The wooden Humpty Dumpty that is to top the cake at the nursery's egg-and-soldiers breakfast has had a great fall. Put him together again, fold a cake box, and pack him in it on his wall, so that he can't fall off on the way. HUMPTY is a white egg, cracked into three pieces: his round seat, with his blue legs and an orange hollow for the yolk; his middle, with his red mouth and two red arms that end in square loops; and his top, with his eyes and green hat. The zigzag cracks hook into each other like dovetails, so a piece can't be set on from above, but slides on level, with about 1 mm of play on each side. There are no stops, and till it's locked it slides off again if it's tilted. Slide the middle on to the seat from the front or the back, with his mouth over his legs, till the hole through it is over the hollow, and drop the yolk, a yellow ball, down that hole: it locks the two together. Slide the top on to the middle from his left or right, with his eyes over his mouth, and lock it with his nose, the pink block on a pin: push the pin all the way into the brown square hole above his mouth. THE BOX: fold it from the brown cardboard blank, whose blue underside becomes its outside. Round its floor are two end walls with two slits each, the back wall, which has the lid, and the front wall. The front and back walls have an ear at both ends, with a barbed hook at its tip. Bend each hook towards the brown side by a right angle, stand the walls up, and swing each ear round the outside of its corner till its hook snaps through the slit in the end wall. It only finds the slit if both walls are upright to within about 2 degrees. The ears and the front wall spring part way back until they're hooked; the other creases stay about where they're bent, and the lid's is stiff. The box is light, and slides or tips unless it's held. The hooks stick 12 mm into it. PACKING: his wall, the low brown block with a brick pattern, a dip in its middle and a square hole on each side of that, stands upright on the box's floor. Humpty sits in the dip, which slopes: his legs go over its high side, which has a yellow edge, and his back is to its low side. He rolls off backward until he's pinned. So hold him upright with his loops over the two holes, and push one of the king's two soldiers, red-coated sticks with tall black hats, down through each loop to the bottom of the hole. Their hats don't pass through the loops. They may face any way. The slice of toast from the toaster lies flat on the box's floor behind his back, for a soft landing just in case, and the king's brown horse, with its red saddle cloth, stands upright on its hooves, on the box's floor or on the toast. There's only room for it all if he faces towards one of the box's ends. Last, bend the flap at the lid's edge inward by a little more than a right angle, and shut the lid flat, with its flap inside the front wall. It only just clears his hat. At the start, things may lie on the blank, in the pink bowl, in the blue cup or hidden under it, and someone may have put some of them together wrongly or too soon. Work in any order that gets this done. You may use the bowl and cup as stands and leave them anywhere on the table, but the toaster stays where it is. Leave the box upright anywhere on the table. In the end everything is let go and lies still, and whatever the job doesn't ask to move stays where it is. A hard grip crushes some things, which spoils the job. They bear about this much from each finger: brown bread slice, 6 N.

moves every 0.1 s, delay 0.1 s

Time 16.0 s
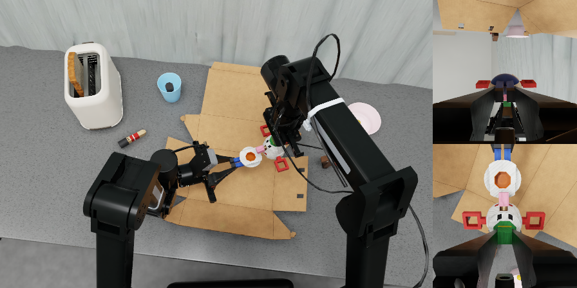C567 R538688328499600495471504596018 L516705318595512529471502596025

L499498500
L499498500
L499498501
L499498501
L499498501
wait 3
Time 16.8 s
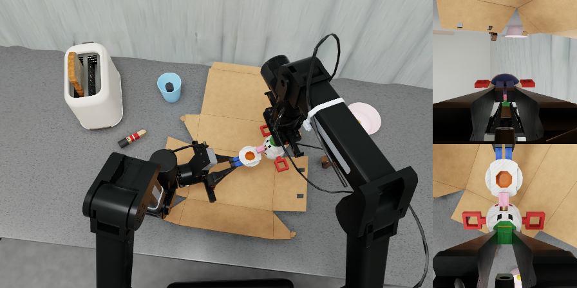C567 R538688328499600495471504596018 L516705318595512530470503595025

hold
L503499500
L506499501501501500490
L507499502
L507500502
L507502502
L506503501
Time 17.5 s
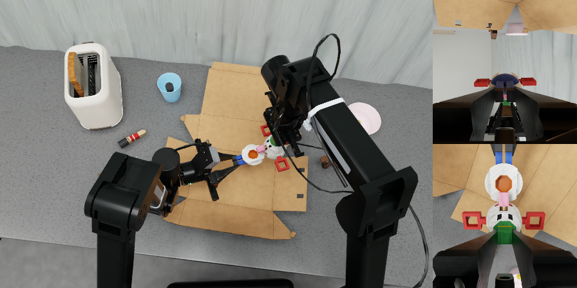C567 R539688329500600496471504596018 L518704319595511529471501596025

R497500498 L507503501
R496500498 L508502502
R496500498 L508502501
R494500498 L509502501
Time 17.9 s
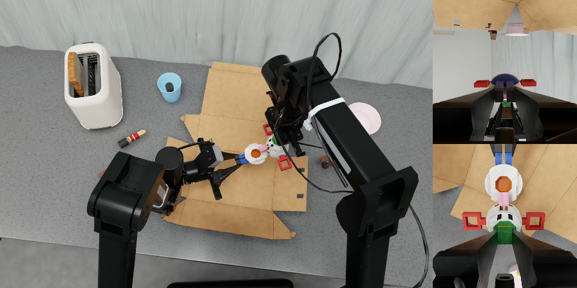C567 R540688329502600497472504596018 L520704319595511529471501596025

R493500497499499503490 L510501501
R492500497498499503490 L509501501
R491500497498499504490 L510501501
R490500496498499505490 L512501501
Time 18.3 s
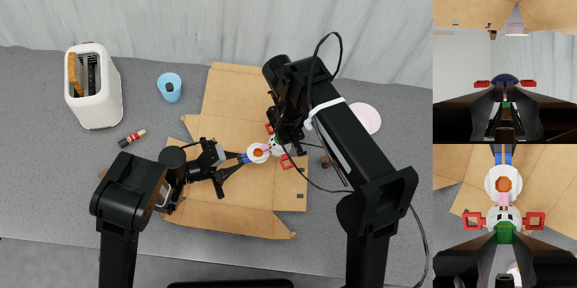C567 R541688330504600497472504596018 L522704320595511529471502596025

R489500495498499505490 L500500500
R487500495498499506490 L500500500
R488500495498499505490
R491500495498499504490 L504500500
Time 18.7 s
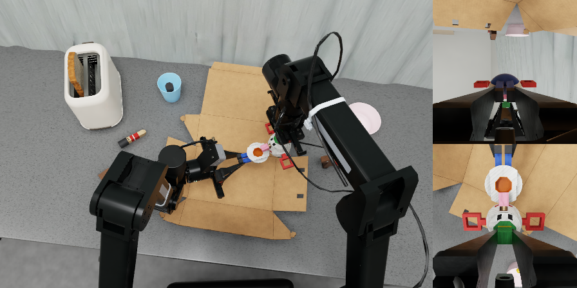C567 R541688330503600497472504596018 L521705320595511529471502596025

R491500495498499504490 L504500500
R491500495498499504490 L498500497
R492500496498499504490 L492501495501499500490
R493499496499499503490 L487501493
R497499498 L485500493
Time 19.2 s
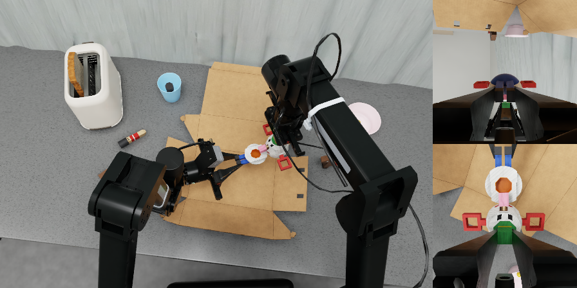C567 R538688328498600495471504596018 L519705319595512530469503595025

R504500501 L491499495
R513500505502501495490 L496499499
R517500506503501493490 L500500500
R515500505502501493490 L502501501
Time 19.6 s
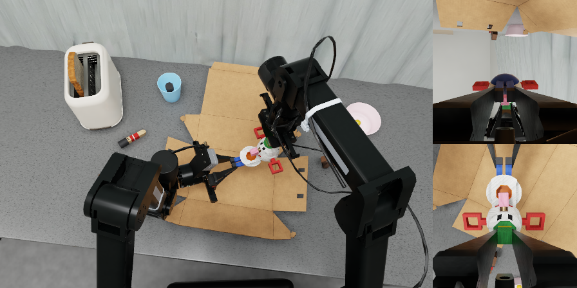C567 R535688327494600493471505596018 L517705318595511530470502595025

R510500504502500495490 L503501501
R506500502501500497490 L503501501
R504501502 L502502500
R503501502 L501502500
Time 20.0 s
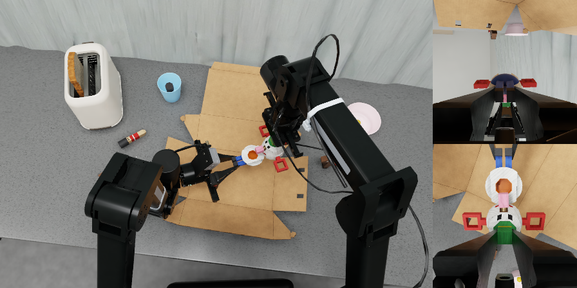C567 R538688328498600495471504596018 L518704318595511530470501595025

R502501501 L501502500
L500502500
L499502499
L499502499
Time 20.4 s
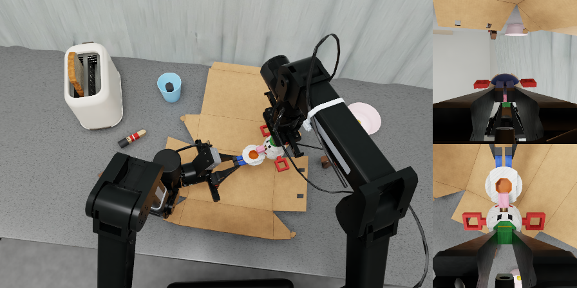C567 R538688328499600495471504596018 L518704318595511530470501595025

L499502499
hold
hold
hold
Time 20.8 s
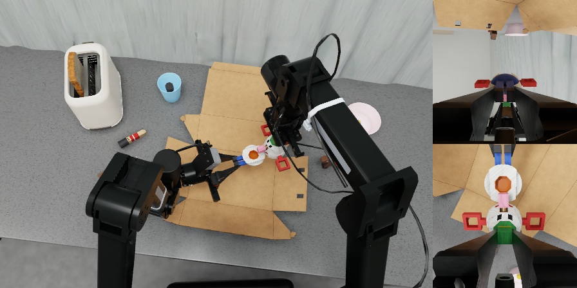C567 R538688328499600495471504596018 L518705318595511530470502595025

hold
hold
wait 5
L503500502
L505500503
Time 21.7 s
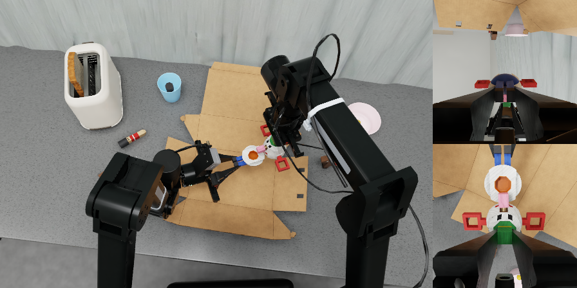C567 R538688328499600495471504596018 L518705318595511530470502595025

L507500503
L508501503
L507501503
L507501503
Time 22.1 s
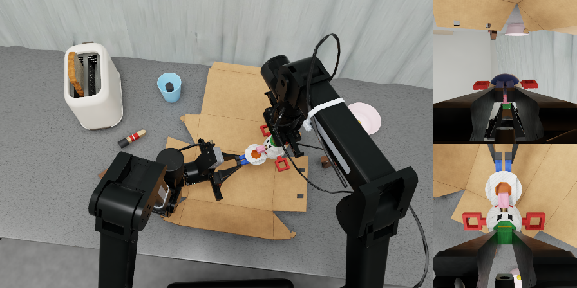C567 R538688328499600495471504596018 L520705319595511529470501595025

L508500503
L507500502
L507500502
L508500503
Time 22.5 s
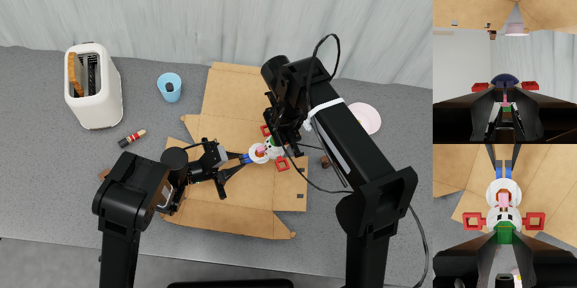C567 R538688328499600495471504596018 L523705320595511530470500595025

L508500503
L507501502
L508500502
L507500502
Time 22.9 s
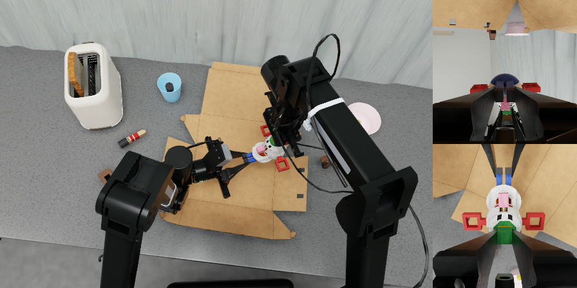C567 R538688328499600495471504596018 L526705321595511530470500595025

L507500503
L508500503
L507501503
L507501502
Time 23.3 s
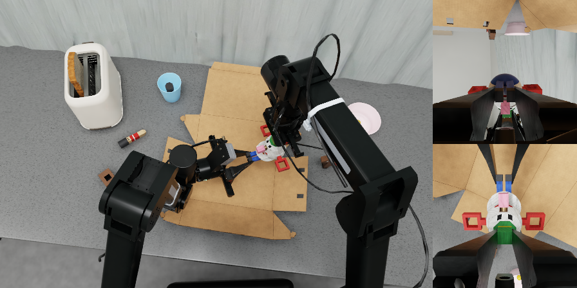C567 R538688328499600495471504596018 L528705321595511529470500596025

L508501503
L508500503
L507500503
L507501503
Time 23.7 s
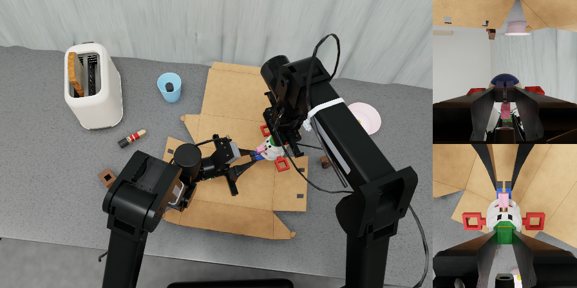C567 R538688328499600495471504596018 L530705322595511529470500596025

L507501502
L504500501
L502500501
hold
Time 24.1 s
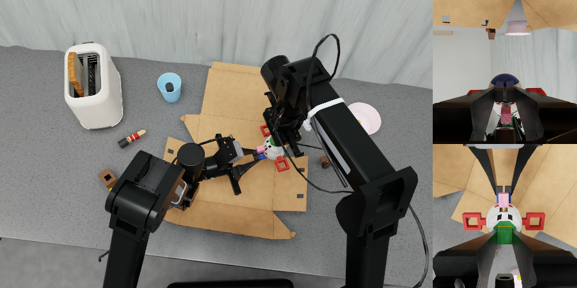C567 R538688328499600495471504596018 L532705322595511529470500596025

hold
hold
hold
hold
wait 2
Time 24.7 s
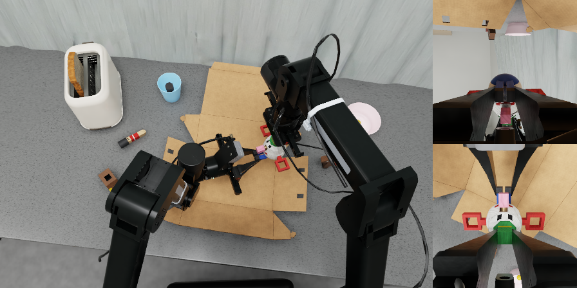C567 R538688328499600495471504596018 L532705323595511529470501595025

L500500500500500500514
L500500500500500500514
L500500500500500500511
hold
hold
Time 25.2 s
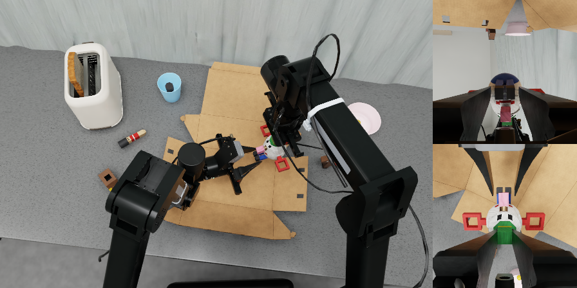C567 R538688328499600495471504596018 L532705323595511529470501595037

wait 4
L500492500497499506500
L499483500495499511500
L499479500494498515500
L498484499493498517500
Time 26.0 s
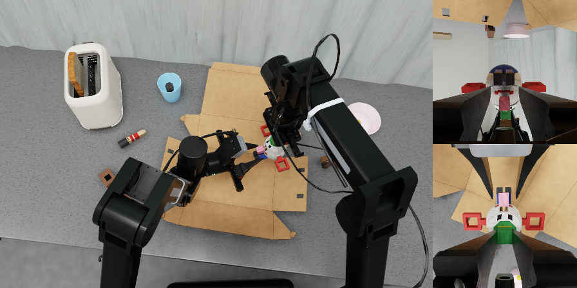C567 R538688328499600495471504596018 L532698323593522530468503595037

L500494499494499513500
L503501499496500509500
L504503500497500506500
L503499500500500503463
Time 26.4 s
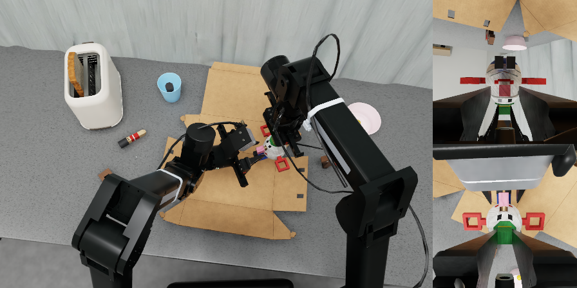C567 R538688328499600495471504596018 L533697323589535530466505594037

L501498501501500500463
L500499501501500500478
L500498500501501500487
L500499500501501500487
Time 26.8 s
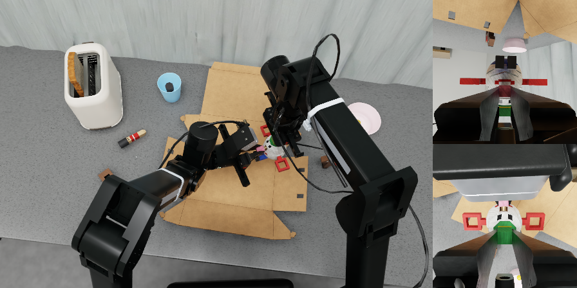C567 R538688328499600495471504596018 L533697323588537530466505594014

L500499500501501500487
hold
hold
hold
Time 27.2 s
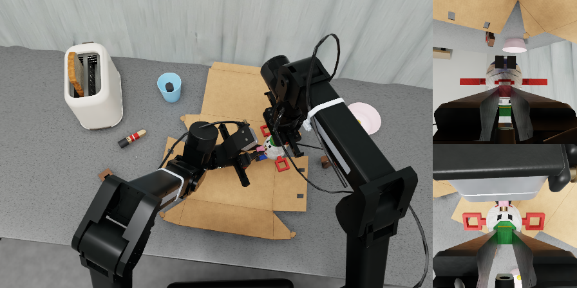C567 R538688328499600495471504596018 L533697323588537530466504594014

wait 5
L494499498
L488500497
L484500496
L484500496
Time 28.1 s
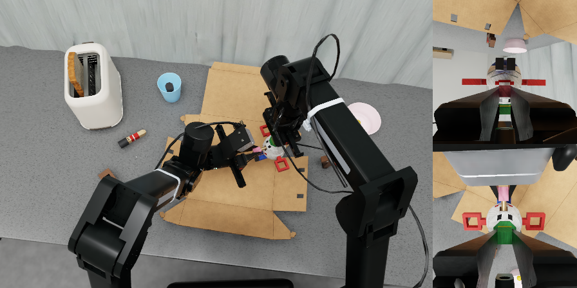C567 R538688328499600495471504596018 L529697322588537529467505594014

L484500495
L485501495
L480502496
L475502497
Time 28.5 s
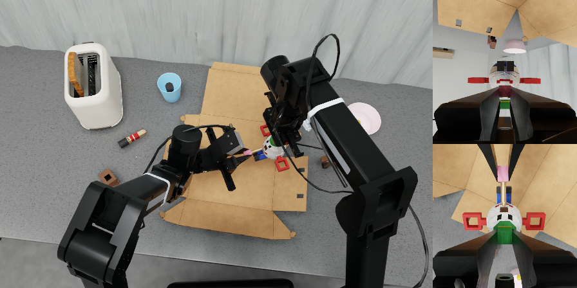C567 R538688328499600495471504596018 L524697320589536529467505594014

L478505512500497502490
L485509526499495504490
L490512531498495505490
L488525522497494506490
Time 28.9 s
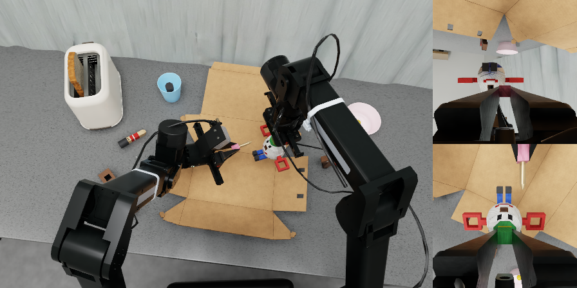C567 R538688328499600495471504596018 L516698328587538532464503593014

L487535514497493506490
L487538511498493506490
R500500500500506500490 L488536503499493506490
R500499500500511500490 L489537495500494505490
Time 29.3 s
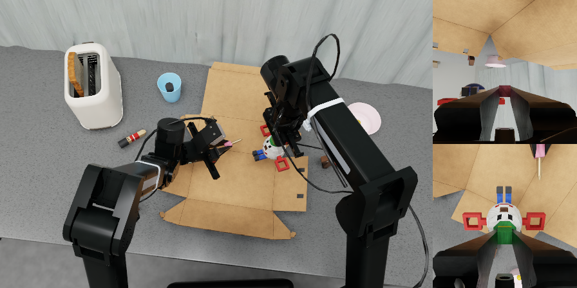C567 R538688328499600495472504596018 L512709331582544536458504590014

R501499501501514500490 L490537491500494505490
R501499501501515500490 L491535488500495504490
R501499501501516500490 L493533485500495503490
R501498501501516500490 L493533483500496503490
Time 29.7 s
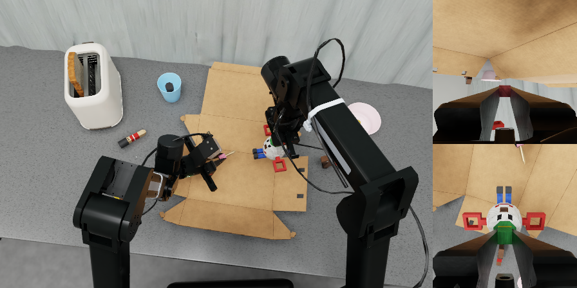C567 R538688328499600496490504599018 L509724326577549540452503588014

R501498501501510500490 L496520490500497502490
R501498501501510500490 L497518495
R500499500501511500490 L498520497
R500499500501511500490 L498524495
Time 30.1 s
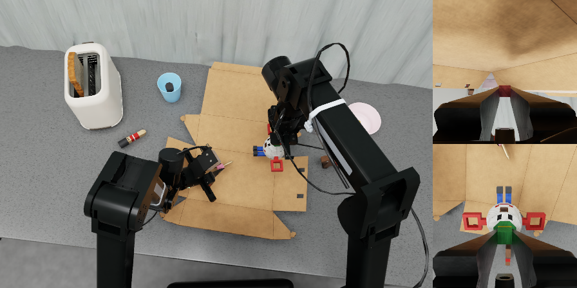C567 R539688328498600496501504600018 L508731323576550542451502587014

R500498500501509500490 L498519496500498501490
R500498500501507500490 L498514497
R500498500501509501490 L499512498
R500498501501510501490 L499511499
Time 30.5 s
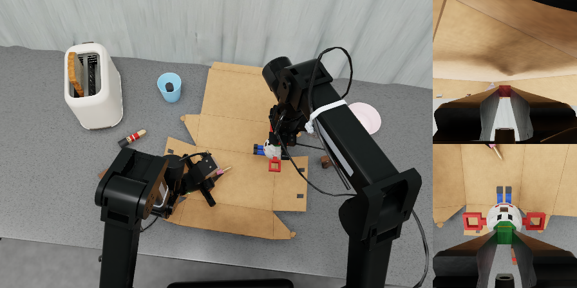C567 R539688328498600497512503599018 L508737322576550542451501587014

R500498501501511501490 L499511499
R500498500501511501490 L498510500
R500498500500508500490 L498508499
R500498500501513501490 L498505499
